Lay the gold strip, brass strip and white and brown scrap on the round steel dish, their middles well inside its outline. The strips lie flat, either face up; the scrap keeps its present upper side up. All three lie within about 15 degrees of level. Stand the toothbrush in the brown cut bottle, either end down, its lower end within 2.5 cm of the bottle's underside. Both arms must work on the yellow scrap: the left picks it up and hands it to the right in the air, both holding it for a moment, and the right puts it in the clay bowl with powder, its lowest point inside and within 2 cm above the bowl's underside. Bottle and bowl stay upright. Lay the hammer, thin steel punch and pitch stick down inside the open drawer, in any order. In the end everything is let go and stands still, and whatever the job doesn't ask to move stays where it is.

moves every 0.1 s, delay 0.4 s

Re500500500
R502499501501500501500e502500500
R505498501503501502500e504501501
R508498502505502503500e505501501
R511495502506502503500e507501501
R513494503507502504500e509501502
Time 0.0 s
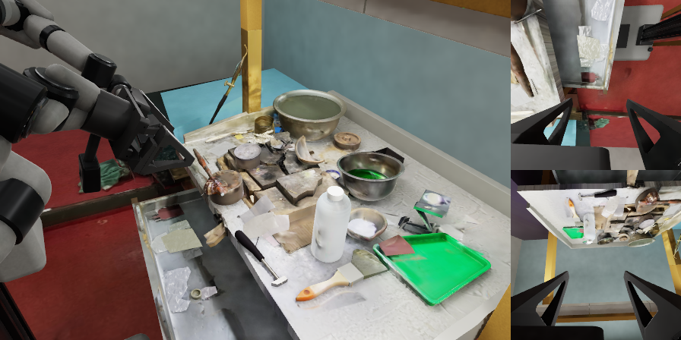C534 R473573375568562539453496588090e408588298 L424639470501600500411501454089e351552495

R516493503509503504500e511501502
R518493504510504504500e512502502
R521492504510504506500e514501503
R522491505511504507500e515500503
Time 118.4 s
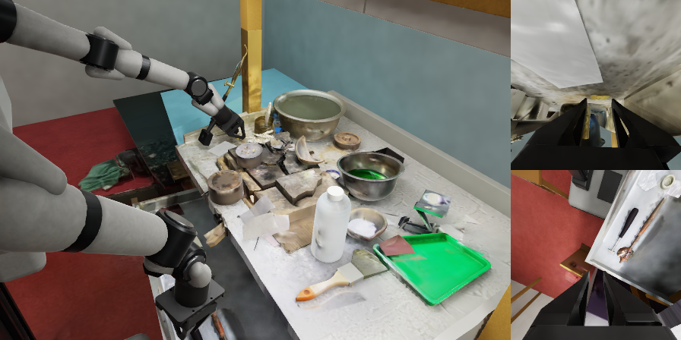C534 R469658350483598489564519574022e435540314 L487657531548581532445500583040e407570475

L501500499500500500495
L500501499500500500495
L501501500500500500495
L501501500500500500495
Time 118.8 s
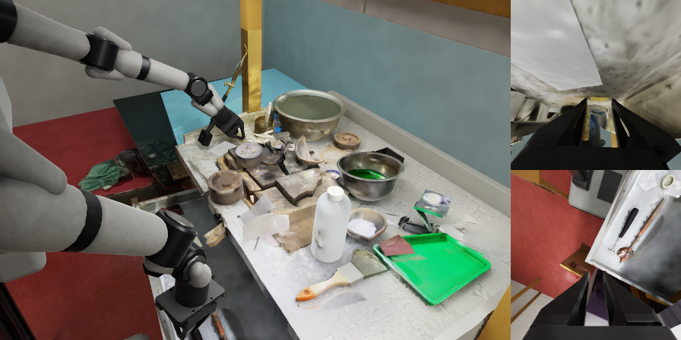C534 R469658350483598489564519574022e435540314 L487658531548582532445500583040e407570475

L499502500501500501495
L498502500501500501495
L501500499500500500495
L500501500500500500495
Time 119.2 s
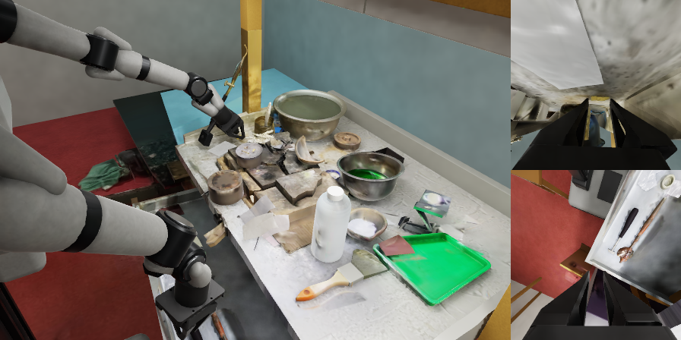C534 R469658350483598489564519574022e435540314 L487657531549581532444501583034e407570475

L499501500500500500495
L499501500500500500495
L499500501500499500495
L500500501500499500508
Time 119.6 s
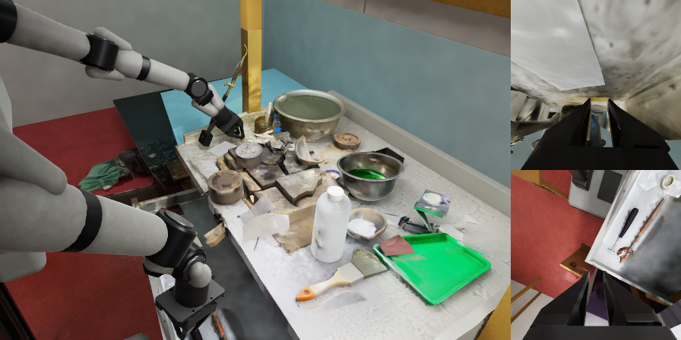C534 R469658350483598489564519574022e435540314 L487658531549581532445500584027e407570474

hold
hold
R501492509500504502500 L500498500
R503486517500508505500 L500495500
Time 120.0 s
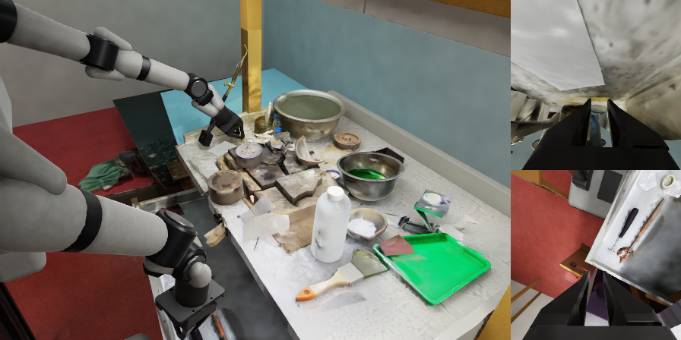C534 R469658350483598489564519574022e435540314 L488658531549581532445500584026e407570474

R506479525500511507500 L501490500
R509475533500511508500 L503485501
R505485521500506505500 L505487502
R504485520500507505500 L506478501501501498500
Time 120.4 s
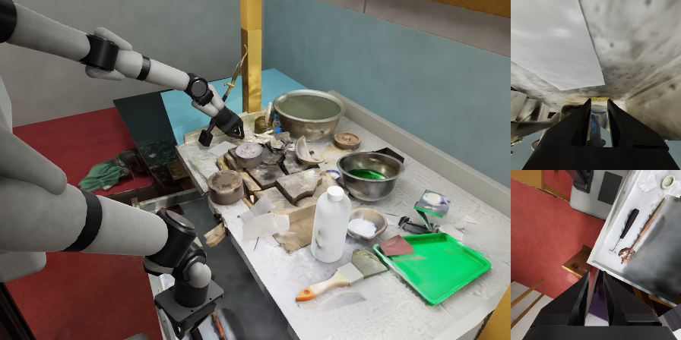C534 R468656351478597490568523569022e436540314 L487658530548582532445500583026e407570474

R503481523499511508500 L504472498501503498500
R507478527500511507500 L504461493501506494500
R507480526501509506500 L501455494502508492500e465463527
R504484520500508506500 L494459496503508493500
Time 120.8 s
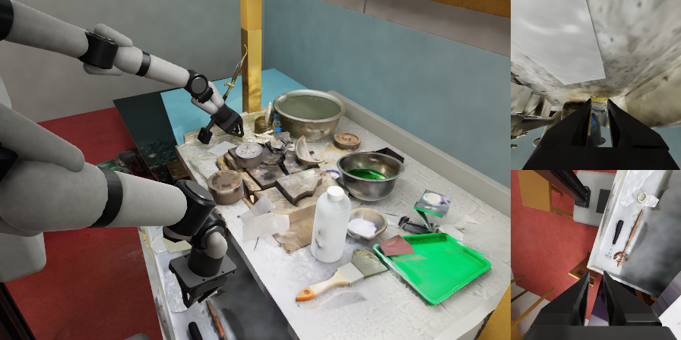C534 R470649360470595493573528562022e439540316 L487655530547582532445500583026e406567474

R505485519499508506500 L491464494504508493500
R504484521500508506500 L490468484503509493500
R505483521500508506500 L491469478502509493500
R503489513500505503500 L496478487501505495500
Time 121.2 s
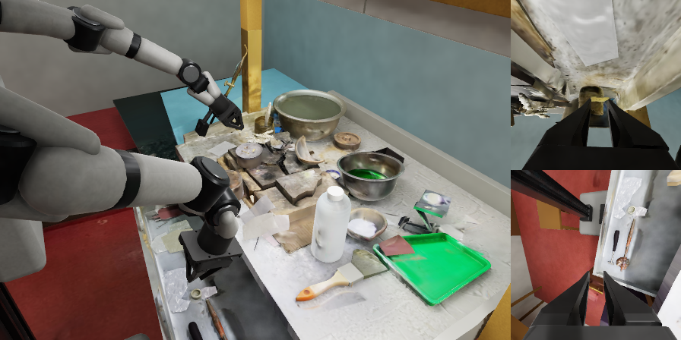C534 R471641370458591498579537549022e442540319 L487642523556578526455503589026e396555480

R503489514500505503500 L496479487501505494500
R503486517500507505500 L493478478502508493500
R505482523500508506500 L489477470502511494500
R503488515500505504500 L495481485502507495500
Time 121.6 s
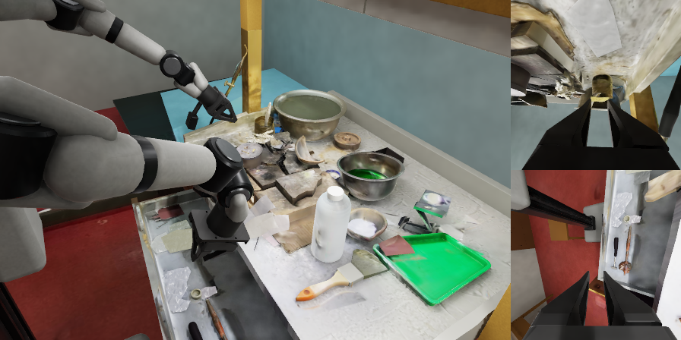C534 R472636376452588502581543541022e445540322 L483634516564574521466502594026e387547484

R502489514500505504500 L496480485502507494500
R503486516500507505500 L493481475502509493500
R505482522501508505500 L490480466501511493500
R502488515501505504500 L496483480501507495500
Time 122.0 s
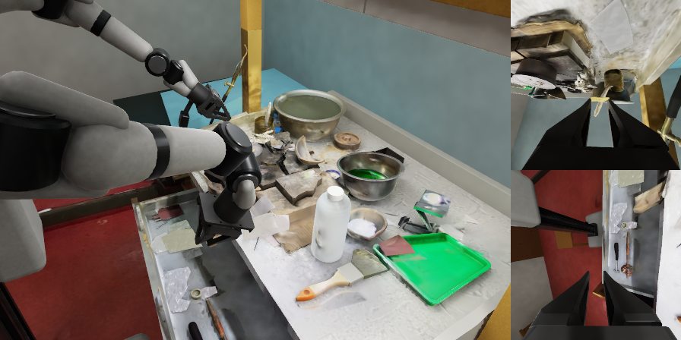C534 R474631382447585506581548533022e447541325 L480628507570569515476503597026e380541485

R502489514500505504500 L497483481502507495500
R503486517500507506500 L495483473502509494500
R504481523501508506500 L493482464501511493500
R502487515500504504500 L497486478501507495500
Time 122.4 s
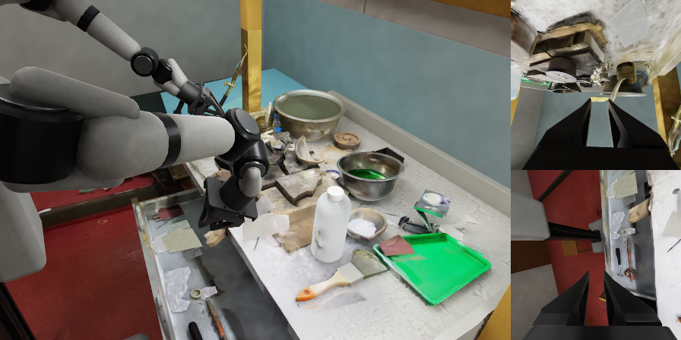C534 R475626388443581512581553525022e449541328 L476622496577563508488503599026e374536485

R502489514500505504500 L498488479502507495500
R503486517500507505500 L498487471502510493500
R503482522501508506500 L496487462502512493500
R501488516501505504500 L499490476501507495500
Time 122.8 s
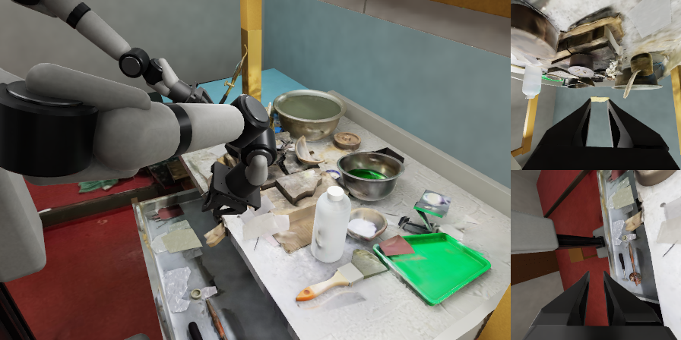C534 R476622394439577517579559517022e451541331 L474618487581559501498501600026e370533485

R501489515500505504500e503495512 L500490477501506495500
R502486518500507505500e504495515 L500490470502509494500
R502483522500507505500 L499490461502511493500
R500489516500504504500 L500492476502507495500
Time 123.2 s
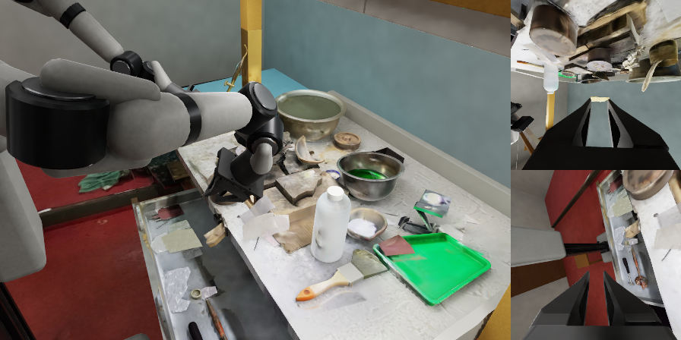C534 R477616400436573523576564509022e453541335 L473615475585552491511499599026e369532484

R501490516501505504500 L500493474502507495500
R501487520501508506500 L500491468502509494500e500503502
R501485524501508506500 L499491458501511493500e501505503
R499491516500504504500 L501493475500507495500
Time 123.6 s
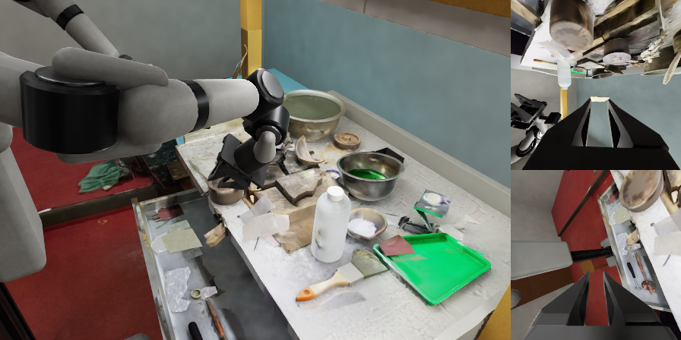C534 R478612406434570528573568502022e454541339 L472613466587547484520496598026e369531484

R499492517500505504500 L500494477501506496500
R499491519500507505500 L500492470502509494500
R499490522501506505500 L500491466501509494500
R498494518500505504500 L499493472501508496500
